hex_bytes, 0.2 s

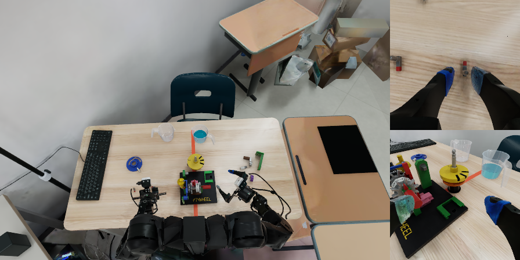R 121 1112 365, -77 14 62, 63 0 78, 91. L -251 1222 348, -10 76 64, 99 0 16, 22. Camera 1242, -1 87 50, 100 2 0

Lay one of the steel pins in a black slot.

800800800800800800000805800803800800800C9C
